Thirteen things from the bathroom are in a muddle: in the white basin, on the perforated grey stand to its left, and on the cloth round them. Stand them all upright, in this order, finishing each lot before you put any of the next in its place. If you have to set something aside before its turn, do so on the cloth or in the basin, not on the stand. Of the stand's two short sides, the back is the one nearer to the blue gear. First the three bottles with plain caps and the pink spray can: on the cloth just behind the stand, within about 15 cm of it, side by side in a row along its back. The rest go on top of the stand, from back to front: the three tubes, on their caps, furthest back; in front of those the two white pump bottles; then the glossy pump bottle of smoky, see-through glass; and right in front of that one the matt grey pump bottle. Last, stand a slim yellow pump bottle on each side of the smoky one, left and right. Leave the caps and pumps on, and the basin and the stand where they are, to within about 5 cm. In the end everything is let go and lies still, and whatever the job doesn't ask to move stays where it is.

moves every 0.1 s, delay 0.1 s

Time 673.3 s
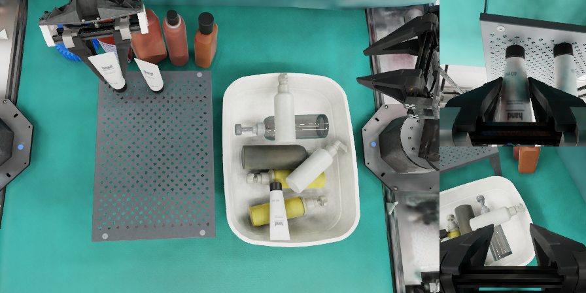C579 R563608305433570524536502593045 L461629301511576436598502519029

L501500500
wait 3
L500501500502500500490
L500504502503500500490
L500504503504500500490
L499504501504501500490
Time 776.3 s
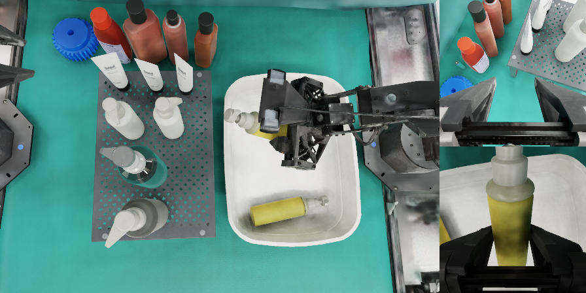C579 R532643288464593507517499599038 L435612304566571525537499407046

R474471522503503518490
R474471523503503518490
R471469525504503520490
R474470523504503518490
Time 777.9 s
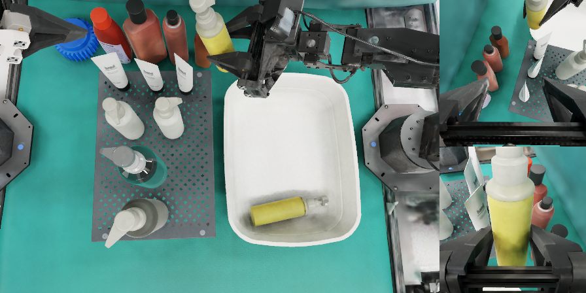C579 R504617318413544523525499597038 L461594313567571522531499405064

R482470517502500514490 L522478510501501497500
R483468516501500515490 L523481510501501497500
R480465517502499517490 L528480511501501497500
R480463519502499518490 L530479512500501497500
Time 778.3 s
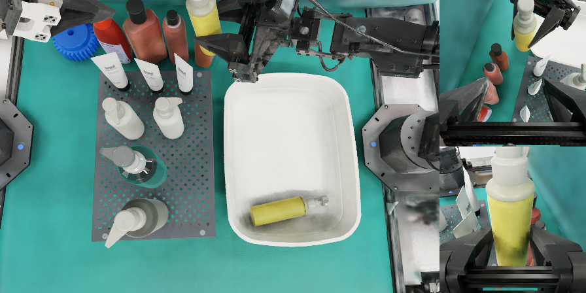C579 R498611323408531523524500597038 L471589317568571520530499404064

R485468516501500514490 L520482508500501497500
R491476509501500509490 L516488507501501497500
R494480505500500506490 L515493506501501497500
R496482503500500505490 L514494507501500497500
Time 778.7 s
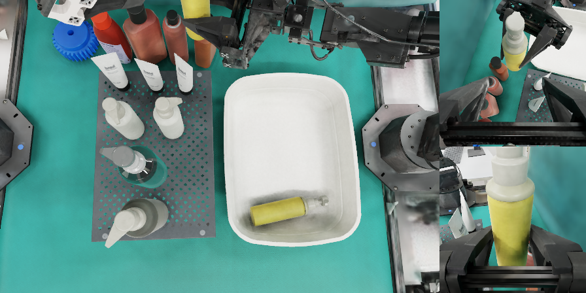C579 R495607327405522523523501597038 L480588319568571519528499404064

R497483503500501505490 L512493505501500497500
R497483504500501505490 L510491504501500496500
R497483503500501505490 L508490503501500496500
R497487502500500504490 L507490502501501497500
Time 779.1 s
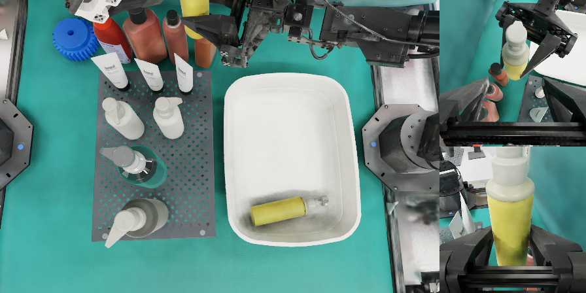C579 R495606327405520523524502597038 L485590321568570519528499404064

R498490502 L506489501501501497500
R499494501 L506490501501500497500
R500497501 L505489502501500496500
L503488501501500496500
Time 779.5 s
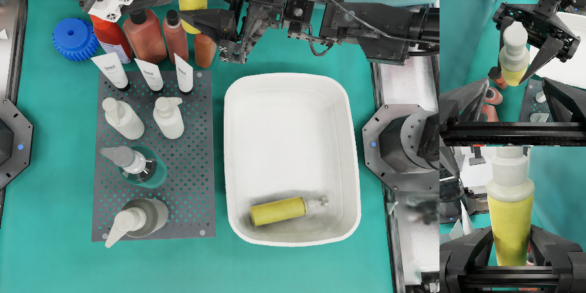C579 R494603328404517523524502597038 L488591322569570518527498404064

L500488500501500497500
L499487499501500497500
L498487500501500497500
L498487499501500497500
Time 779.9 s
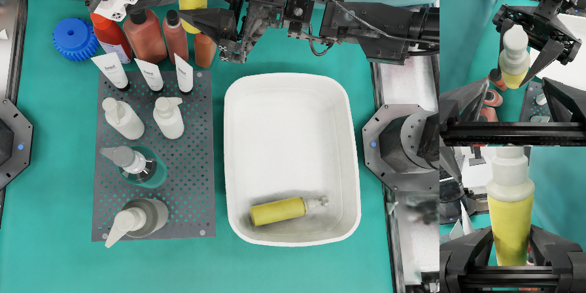C579 R494603328404517523524502597038 L489591323569570518528498404064

L498487500501500497500
L498489498
L497491499
L498494499
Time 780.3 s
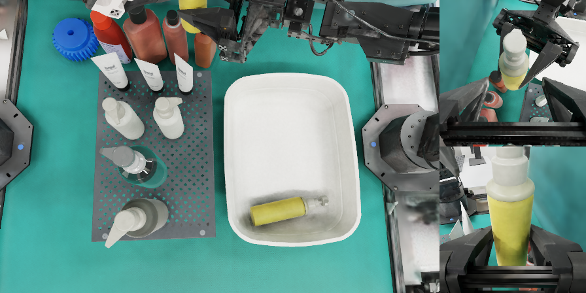C579 R494603328404517523524502597038 L489589323570569519527498404064

L499497499
hold
hold
hold
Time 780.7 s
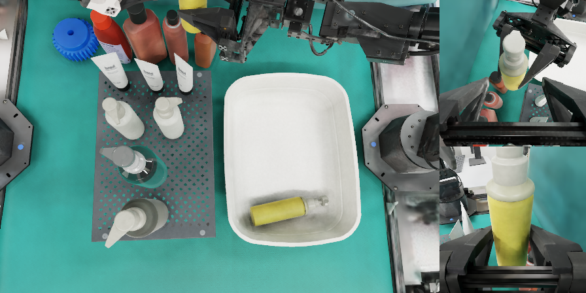C579 R494603328404517523524502597038 L488588322571568519527498404064

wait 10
L503504501
L505507502501499500500
L508510502
L510515503501499501500
L512520502
L513522502
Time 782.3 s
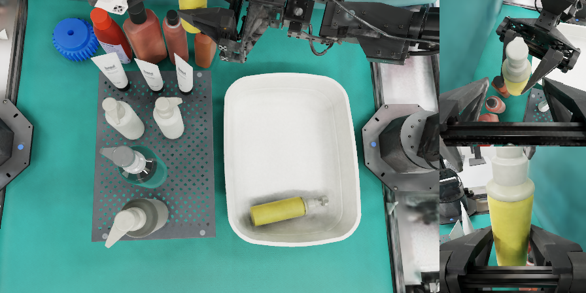C579 R494603328404517523524502597038 L491588324572566521528501404064

L513522501
L512521501
L510518500
L508516500
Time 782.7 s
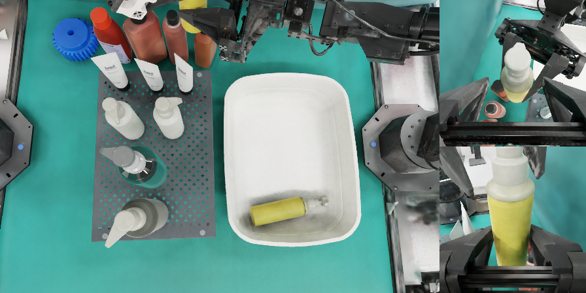C579 R494603328404517523524502597038 L494592325571567522528501404064

L508515499
L508514499
L508514500
L505512499
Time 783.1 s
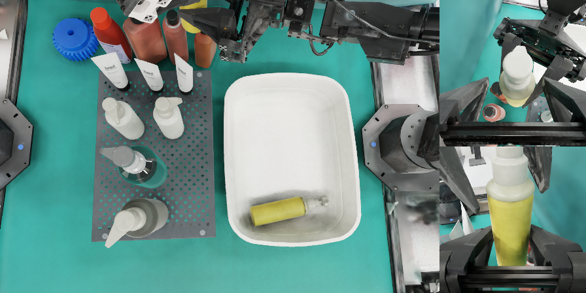C579 R494603328404517523524502597038 L497595326571567522528501404064

L504509499
L504508499
L504509498499500501460
L503507498499501501460
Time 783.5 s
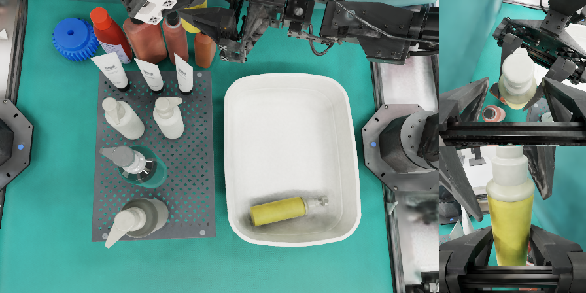C579 R494603328404517523524502597038 L498596326571567522528501404058

L502507498499500501460
L501507499499500501461
L501506500499500501461
L501507500499500502461
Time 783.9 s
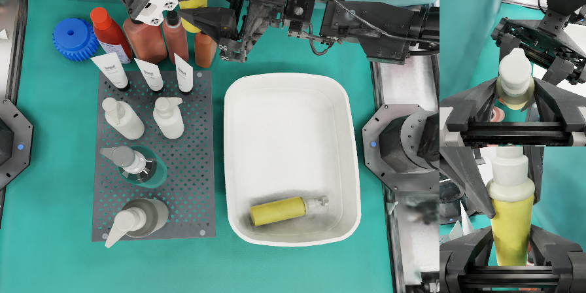C579 R494603328404517523524502597038 L498596326571567521528501404039

L501507499
L501507500
L501506500
L501506500
L501505499
L501505499
L501505499
L501505499
L501505499
L501506499
L501505499
L500505499
L501505500
L500504499
R500500499500500500518 L501504499
R501500500500500500518 L501505499
R500500500500500500515 L500505499
R500503500 L499498499
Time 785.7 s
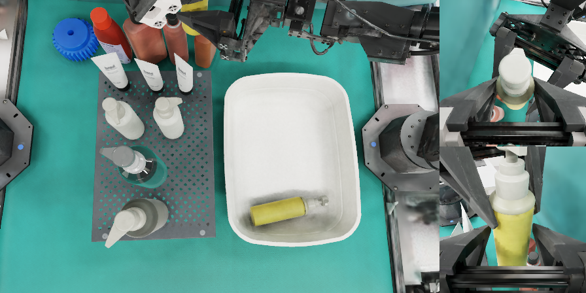C579 R494602328404516523524502597053 L498598326570569521528500404039

R500504500 L499498499
R500504500 L499497499
R500503500 L499497499
R515500498 L499498500
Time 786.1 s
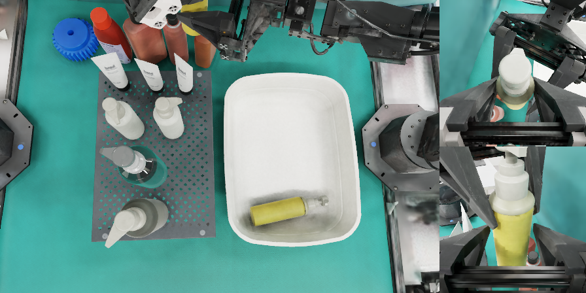C579 R494602328404517523524502597054 L498598326570569521528500404039

R529498494 L499498500
R526500495 L500496499
R529502496499502498500 L499498500
R535505494498503496500 L500498500
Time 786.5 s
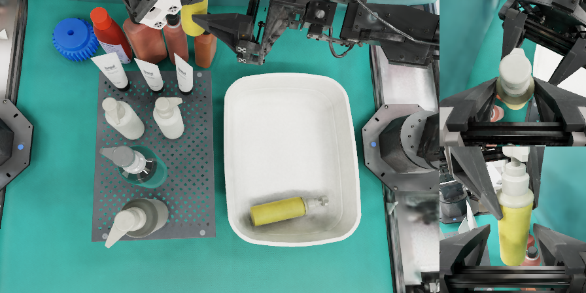C579 R501599325404516523523501597054 L498598326570569521528500404039

R539503493498503496500 L499497500
R541507493497506492500
R541512492496508489500
R538514490496508488500
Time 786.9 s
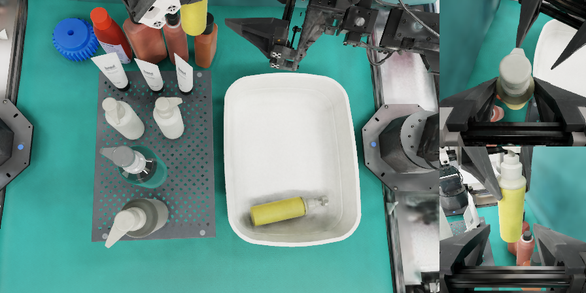C579 R514598323406520528529501596054 L498598326570569521528500404039

R536515486496506487500 L497491494502503499490
R538518486495506485500 L492483490503505499490
R537518487496506486500 L490481487504506500490
R537519486495504485500 L488479484504507501490
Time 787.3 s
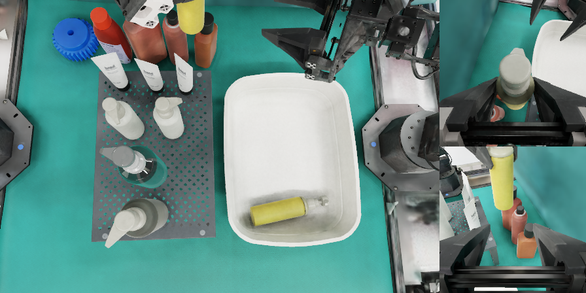C579 R527598319412533534537501593054 L497594324571568520525502403039

R538520487495502484500 L488477482504508501490
R538519486494501484500 L488473481504508500490
R537520485492501485500 L486475477502508500490
R537521484493499485500 L484476472500509501490
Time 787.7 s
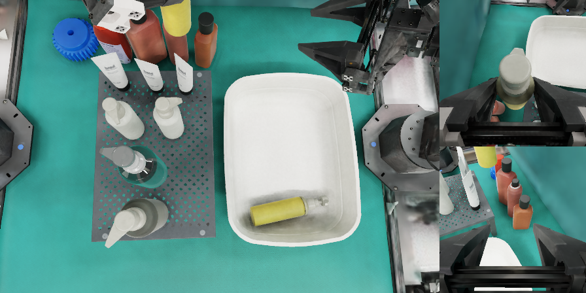C579 R541600314419547535540500592054 L492588318571568516516506402039

R538520485493499484500 L484477469499509501490
R525518489495499488500 L489483479499507501490
R524517489495498488500 L489487477497506501490
R528517486495497487500 L485489473496506503490
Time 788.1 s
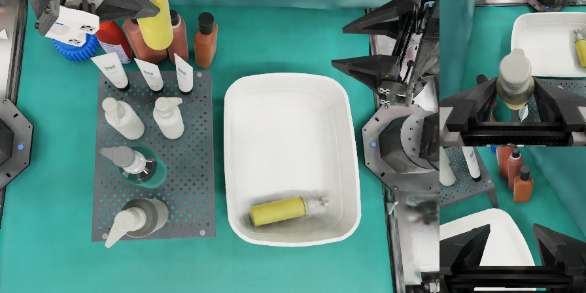C579 R553603310425559531539501592054 L486581308572569509507505400039

R535517484493497486500 L482488466495507503490
R525514489495498489500 L488490474496505502490
R511510496497499493500 L487492476496503502490
R500508500498500496500 L483492474496502502490
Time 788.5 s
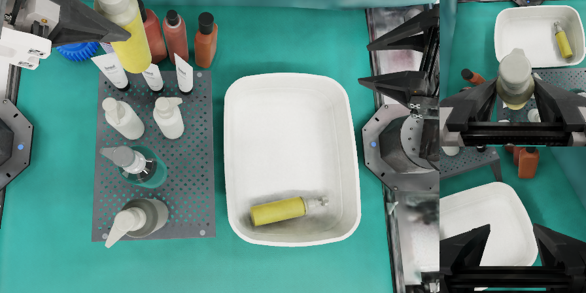C579 R563606305431568525536502593054 L480577298570571501500500400039

R498507502499501497500 L479492469497504502490
R497506502499501497500 L485497477498503502490
R497507502499501497500 L483503479498502502490
R497507502499501497500 L480507478497501503490
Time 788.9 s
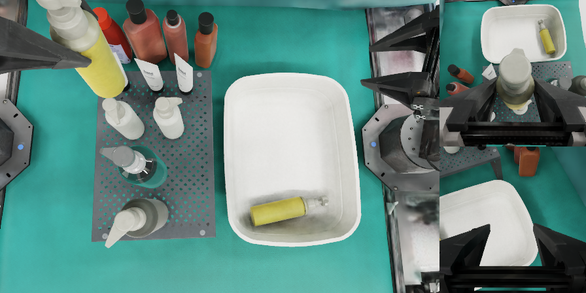C579 R564606304431568525536502593054 L473573288571571496497497400039

R498506502499501497500 L475507473496501502490
R498504501 L474513471495501503490
R499502501 L475520473494501504490
L481522479495501505490
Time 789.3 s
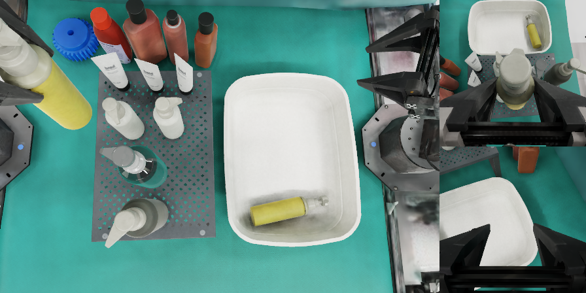C579 R563608305433570525537502593054 L463573279571570491496491400039

L486528481495501506490
L488534480494501507490
L492534482494501507490
L497538483496502506490
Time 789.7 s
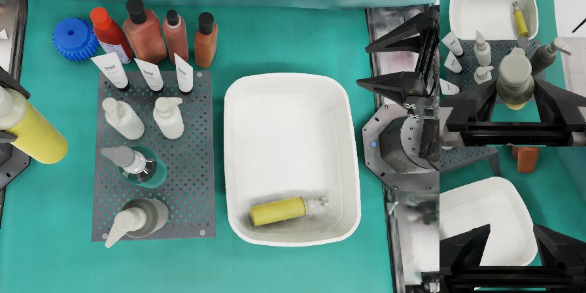C579 R563608305433570525537502593054 L455580271568572485496483402039

L500542484497503505490
L503539486498503505490
L509540488502505502490
L515543490505507499490
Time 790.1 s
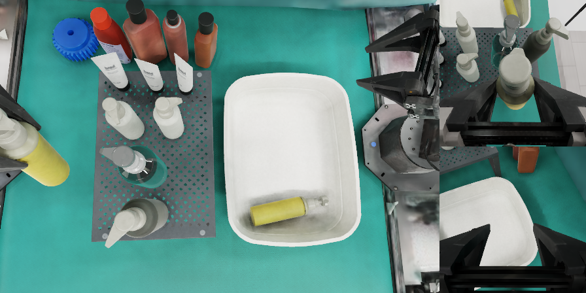C579 R563608305433570525537502593054 L453591266566572480493479402039

L516541491507507498490
L517538494509507496490
L518536495510507495490
L514529497508505498490
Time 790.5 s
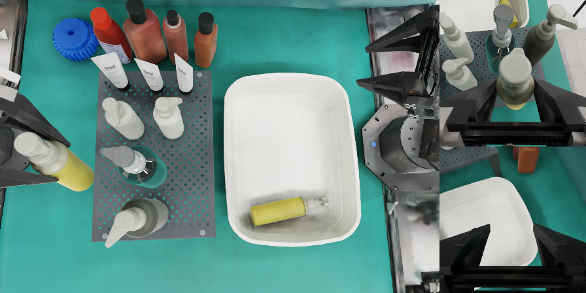C579 R563608305433570525537502593054 L457602263569569479484487402039

L512527498507504499490
L510525499506504499490
L510525499506504500490
L507524500505503501490
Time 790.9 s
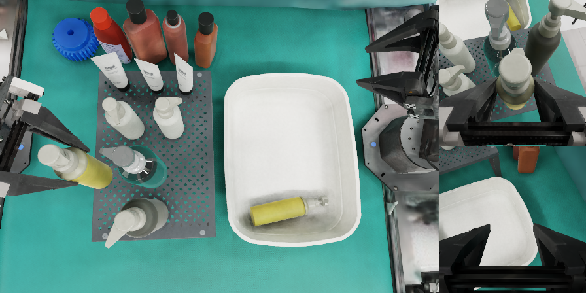C579 R563608305433570525537502593054 L461608263572566481479495402039

L506522499503502502490
L504520500502501502490
L504518500502501502490
L504518500502501503490
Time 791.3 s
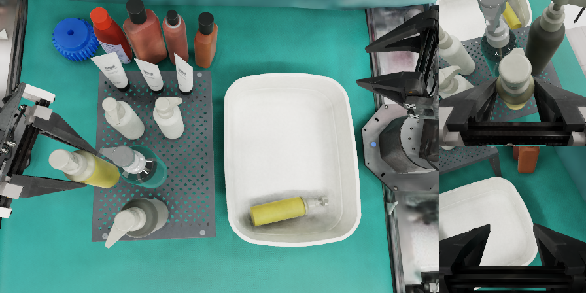C579 R563608305433570525537502593054 L461612263573566481477497403039

L504519501502500503490
L504518500502500503490
L503514500502500503490
L503511499501500503490
